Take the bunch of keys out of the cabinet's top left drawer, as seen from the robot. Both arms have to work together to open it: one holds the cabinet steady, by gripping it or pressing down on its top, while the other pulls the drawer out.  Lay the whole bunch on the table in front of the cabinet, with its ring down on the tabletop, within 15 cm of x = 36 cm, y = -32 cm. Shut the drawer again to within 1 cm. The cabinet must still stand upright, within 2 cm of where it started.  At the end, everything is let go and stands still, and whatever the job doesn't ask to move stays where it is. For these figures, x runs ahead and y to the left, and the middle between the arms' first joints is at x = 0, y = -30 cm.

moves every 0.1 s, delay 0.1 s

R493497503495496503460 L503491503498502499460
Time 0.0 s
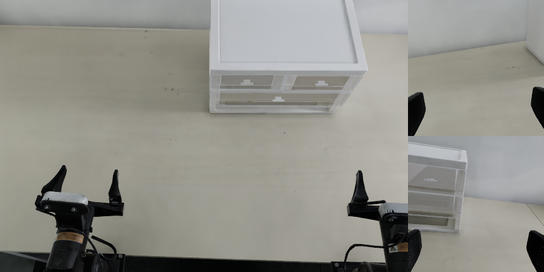C565 R587672309509515599599490493099 L436678308505522597599512492099

R486493506491493506460 L506482506496504499460
R482490509488491507468 L510471514494506498460
R481488510488491508487 L513466520492507497460
R482490510488492508500 L514466523492507497460
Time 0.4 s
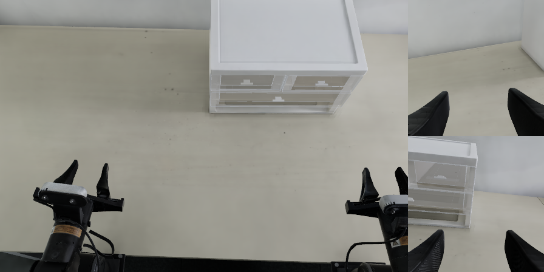C565 R583671311501524597600494500054 L438672311509527596599511488046

R483492511487493507500 L516469527492507497463
R483493512487493506500 L518474530492507497478
R483493513487493506500 L519477533491508497495
R487494510491495505500 L515484524493506498500
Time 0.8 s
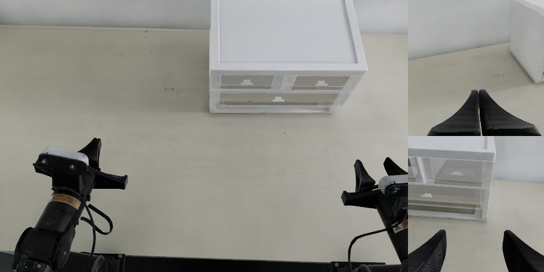C565 R578669314492537593600502508052 L443661319516535592598508480000

R486495512490495504500 L517487525494506498500
R484496514489495503500 L519490529493506498500
R481495517487495503500 L522488535493506498500
R485496513490496502500 L518490527495505499500
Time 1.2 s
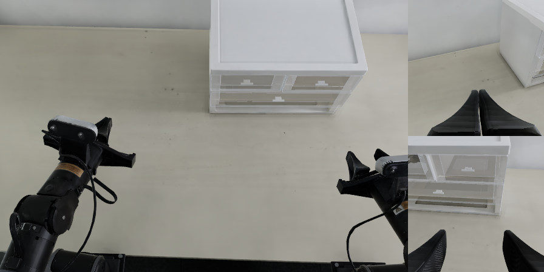C565 R573668318485547587599509512052 L449656328522541588596506473000

R483498515489498501500 L519492527495504499500
R480500519488498500500 L522494529494504499500
R477499523486499500500 L525493534494505499500
R484498518490500499500 L519495526495504500500
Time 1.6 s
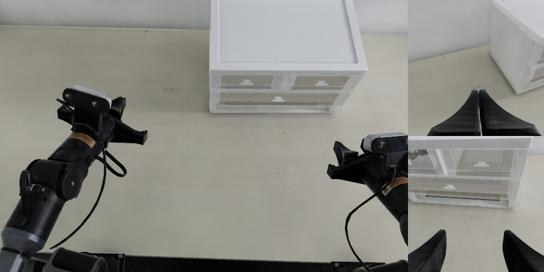C565 R567668323481558579598514513052 L456653337527546585595504468000

R481501519491501499500 L520497527495504500500
R477504522490501497500 L523499530495504500500
R472505527489502497500 L527497535495505500500
R479502521492502497500 L521498526496503500500
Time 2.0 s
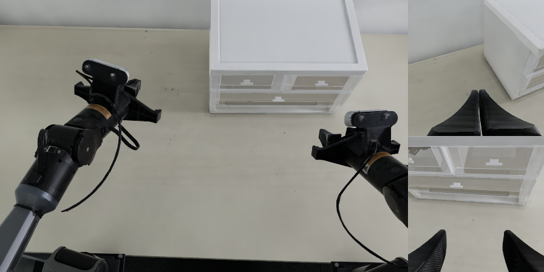C565 R560669330482567572598515511052 L463653347530551581593503463000

R479504520494502497500 L521500526496503500500
R475506521495503496500 L524501529496504500500
R470507524495503495500 L527501534496504501500
R478505519497503496500 L522501525496503500500
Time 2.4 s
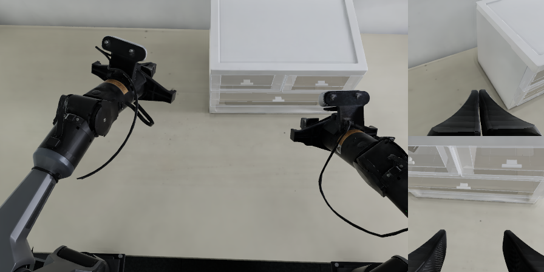C565 R552672337486574566599512508052 L470652357533554577591502460000

R477505517498503496500 L522502525496504500500
R474507517498503496500 L524503529496504500500
R468509520499504495500 L528503534496505501500
R476507516500503496500 L523503525497504500500
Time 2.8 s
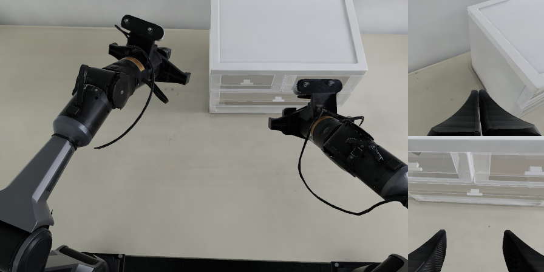C565 R544675343490577563600509504052 L477652366535557574590502456000

R475507514501503496500 L523504524497505500500
R472508514502504496500 L525504527497506500500
R467510515502504496500 L530503533497507500500
R475507512502503497500 L524503524498506500500
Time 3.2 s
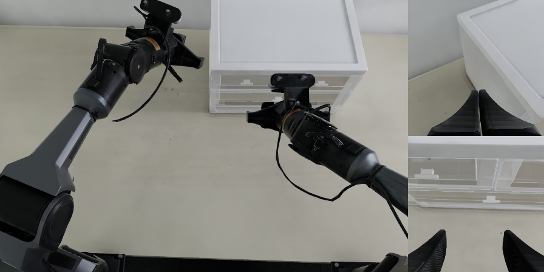C565 R536678347495577563600506501052 L483653374538559571588502452000

R478506510503503497500 L524505524498507500500
R478506509503503497500 L526506526498508500500
R474507510504503497500 L531506531498509499500
R481505508503502497500 L524506522498507499500
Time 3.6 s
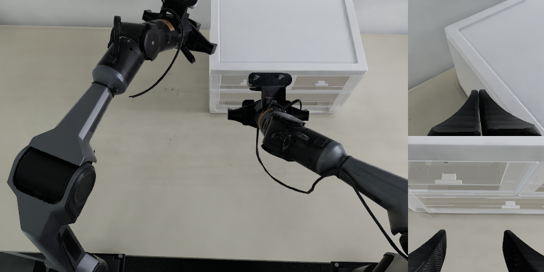C565 R526682351499576565600503498052 L492654385543561567584502445000

R487502505503501498500 L523508519498507499500
R493500504502501498500 L523508517499508499500
R494500504502501498500 L523508517499508499500
R495500503 L521508514499507499500
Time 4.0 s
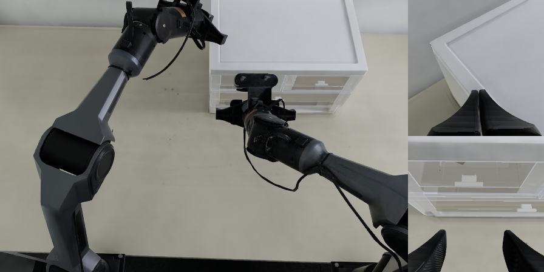C565 R521683352499575566600503498052 L499657393548561563579501439000

R496500503 L518507511499506499500
R497499502 L514505507499505499500
R498498502 L512504504499504499500
R499498502 L511504503499504499500
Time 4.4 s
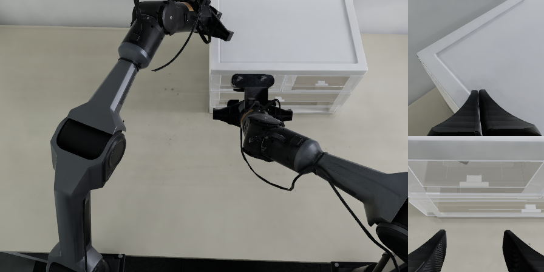C565 R520684353500575566600503497052 L503659397551561560576501435000

R499498502 L511504503499504499500
R500498502 L511504504499504499500
R500498502 L511505504499504499500
R500498502 L511504503500504499500
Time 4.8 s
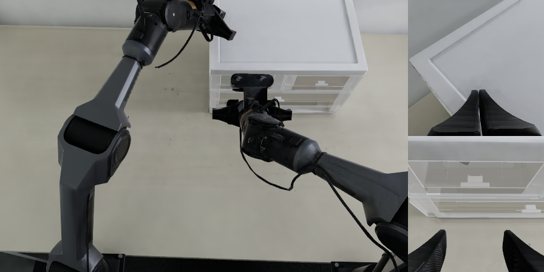C565 R520684353500574567600502497052 L505661399553561558573501432000

L508503501
L506502500
L505500499
L505499499
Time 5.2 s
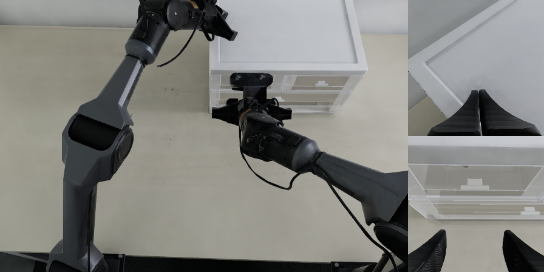C565 R520683353501574567600501497052 L506662399554561557572501430000

L505499499
L504500499
L504501499
L503501499
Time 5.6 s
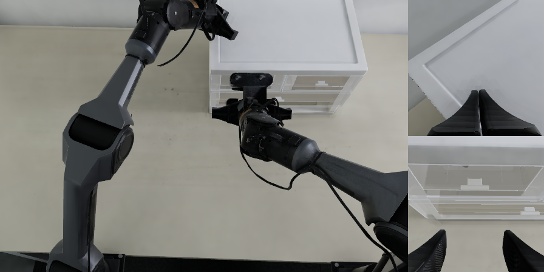C565 R520683353501574567600501497052 L507661400555561557572501430000

L502500499
hold
hold
hold
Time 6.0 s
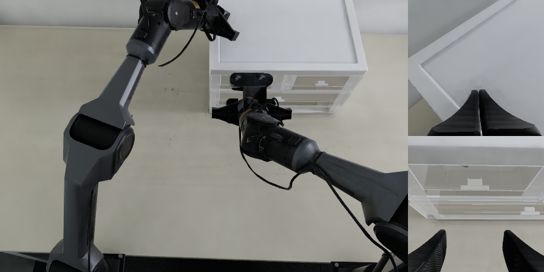C565 R520683353501574567600501497052 L508662399556561556571500430000

hold
R499501510 L498506500500499500500
R499501518 L498512499
R499501520 L497513499500498500500
R502502519 L497509500
R501502516 L498506501
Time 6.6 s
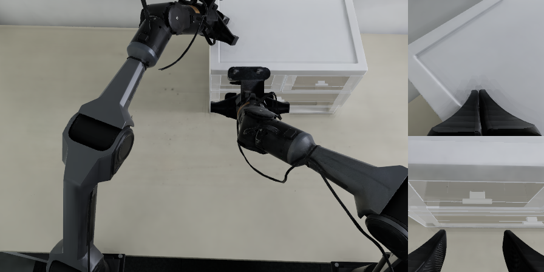C565 R520683358502574568600500497052 L507665399555562556572499430000

R500501513 L498507500
R499501510 L498509500
R499501509 L498511500
R499501510 L498513500
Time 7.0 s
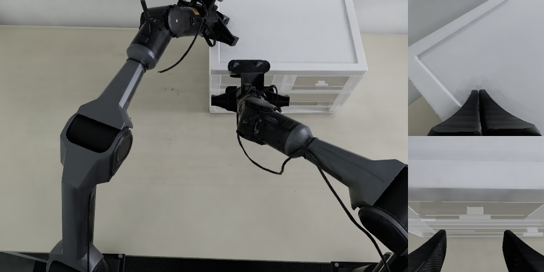C565 R520684362503574568600499497052 L507665399556560558572500431000

R499501510 L498515500
R499501510 L498517499
R500501507 L498516499
R500500504 L497516498497500502500
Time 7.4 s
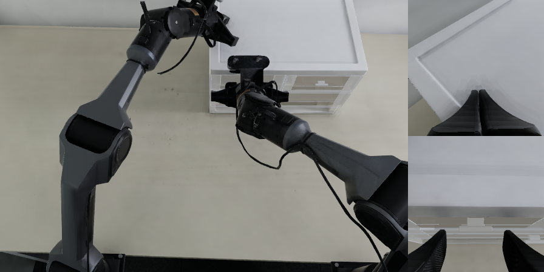C565 R520684364503574567600499497052 L508665399556558559572500431000

R499500502 L498516498497500502500
R499500502 L498516498497500502500
L498516498497500502500
L497516498497500502500
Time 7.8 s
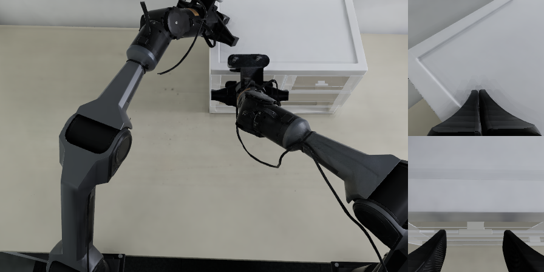C565 R520684365503574567600499497052 L508665399556558559572500431000

L498515498497500502500
L498515498497500502500
L498514498497500502500
L498513498497501502500
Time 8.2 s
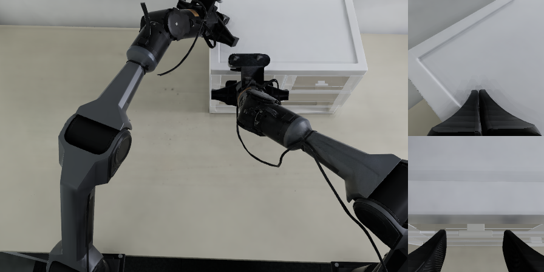C565 R520684365502574567600501497052 L508665399556558560573501431000

L498512498497501501500
L499511499497501501500
L500510499497501501500
L500510499497500501500
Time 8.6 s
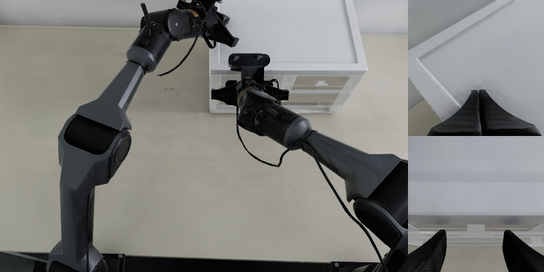C565 R520684365502574567600501497052 L508665399556557560573501431000

L500510499
L500509498
L500509498
L500509499
L501509498
L500509498
L500509499
L500509499
L501509498
L500509498
R500500500500499500466 L500509499
R500500500500499500466 L500509499
R500500500500499500480 L500509498
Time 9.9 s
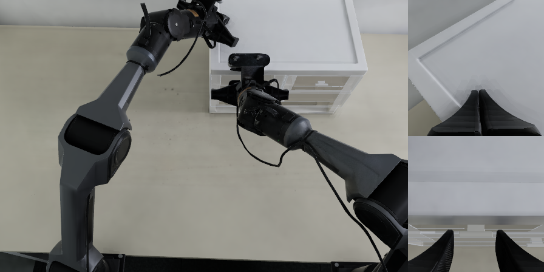C565 R520684365501574567600501497038 L508665399556557560573501431000

R499500499500499500490 L500509498
R500500499500499500490 L500509498
R500500499500499500490 L500509498
R500500488499499500490 L500509499
R500501477497500500490 L501509498
R501501464495500500490 L500509498
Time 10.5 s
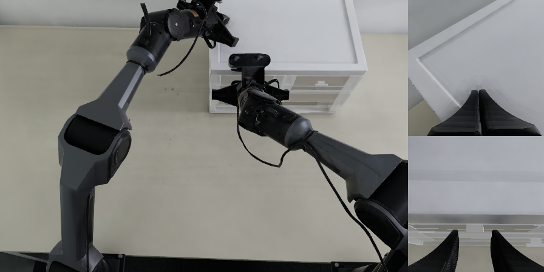C565 R520684364501574567600501498028 L508665399556557560573501431000

R503501455494501499490 L500509499
R502501463495501499490 L500509499
R501500462494501499490 L501509498
R501500459494501499490 L500509498
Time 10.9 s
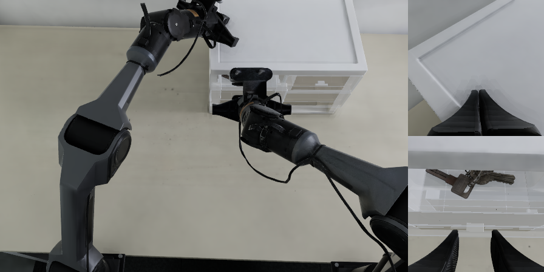C565 R520684355500577564600501498028 L508665399556557560573501431000

R501500464495501499490 L500509499
R501500466495501500490 L500509499
R501499468495501500490 L501509498
R500499469495501499490 L501509498
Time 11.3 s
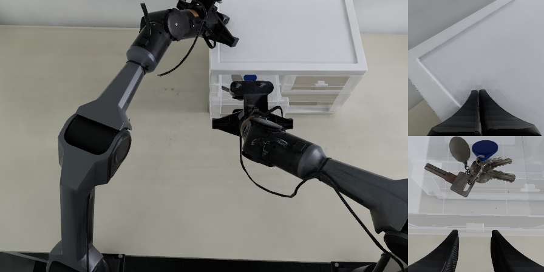C565 R520684344500580560600501498028 L508665399556557560573501431000

R500499472496501499490 L500509499
R500499479 L500509499
R501499482 L500509499
R501499484498501500490 L500508498
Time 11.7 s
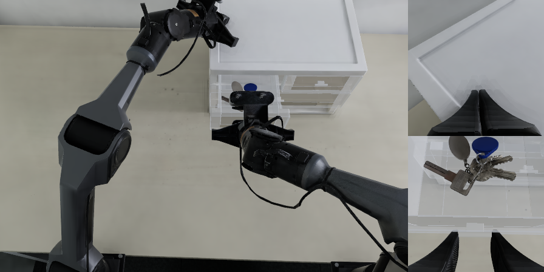C565 R520684338500582557600501498028 L507665399556557560573501431000

R501499484 L500508499
R501499484 L501508498
R501499484498501500490 L500508498
R501499485 L500508499
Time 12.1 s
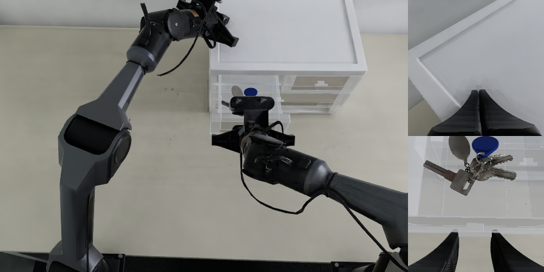C565 R520684334500583556600501498028 L507665399556557560573501431000

R501499487498501500490 L500508499
R500499490 L500508498
R500499492 L500508498
R500499493 L501509498
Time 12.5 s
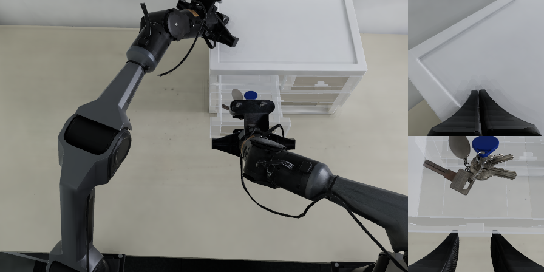C565 R520685333500583555600501498028 L507665399556557560573501431000

R501499493 L500508499
R501499493 L500508499
R500499494 L500508499
R500499497 L501508498
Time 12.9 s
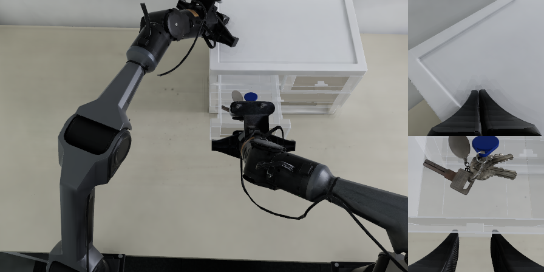C565 R520685331500584555600501498028 L507665399556557560573501431000

L501508498
L500508499
L500508499
L500508499
L500508499
L500508499
L500508499
L500508498
L501508498
L501508498
R501499501500500499516 L500508499
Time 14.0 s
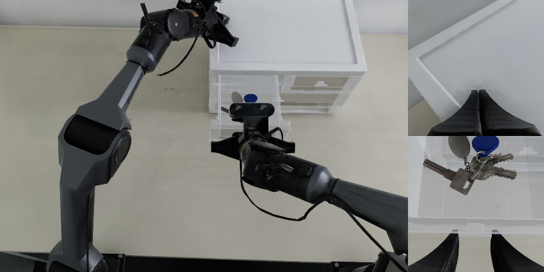C565 R519685330500584554600501498028 L507665399556557560573501431000

R501499501500500499516 L500508499
R501499501500500500511 L500508499
L500508499
L500508499
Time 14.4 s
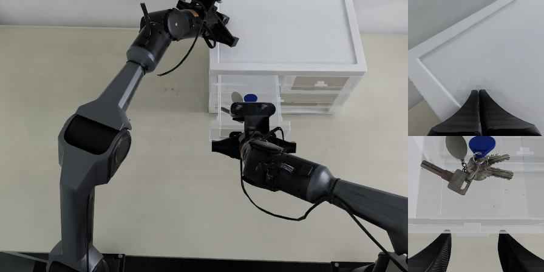C565 R520684330501584554600501496043 L507665399556557560573501431000

R499502501 L500508498
R500498492497500504500 L501496498
R500494483494501508500 L501484498
R500488483492501511500 L493478488498497501500
R500486487491501512500 L484472478499492501500
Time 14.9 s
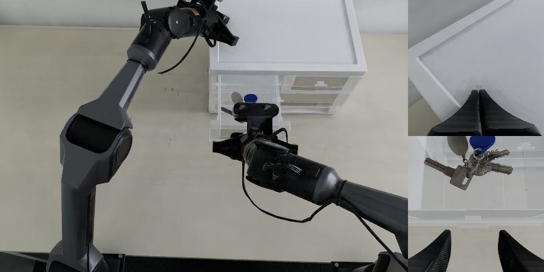C565 R520682328498585552600504496043 L507665399555559559573500431000

R500486492491501511500 L480467473501489500500
R499484497491501511500 L477467469503489499500
R498481500492501512500 L476467468506489498500
R498480500492501511500 L475466467508489497500
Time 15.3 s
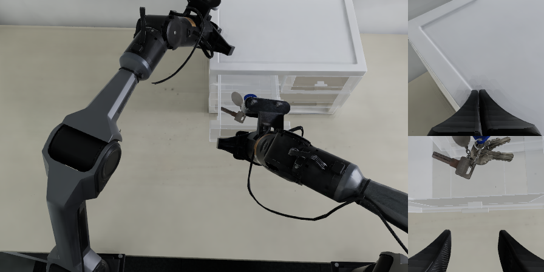C565 R519678324488589544598517493043 L503664390548566558578498437000

R499485500494501508500 L483466478509492496500
R500486501494502508500 L489467476509494496500
R500485503493503509500 L492463474511494494500
R500482504493503510500 L493456469514493493500
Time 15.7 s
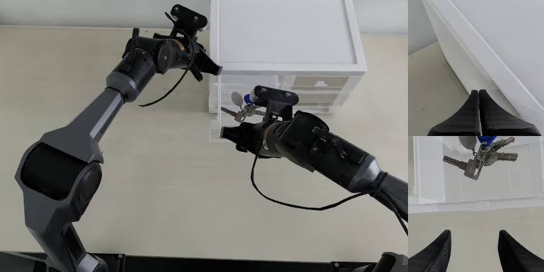C565 R518672324478590537595528489043 L493669376539571558584499445000

R500486503495502508500 L496452480515495493500
R500490510495504506479 L499456480514496492500
R500493518495507505479 L501460477512497492500
R500494524495510505489 L503465470510497492500
